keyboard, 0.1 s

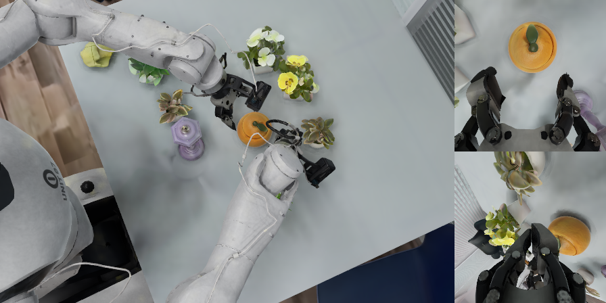R 168 1074 311, 29 78 56, -60 60 -52, 0. L 37 1092 380, 47 85 -23, -44 0 -90, 84. Camera 1191, 0 97 24, 100 0 0

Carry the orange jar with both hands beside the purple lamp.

-
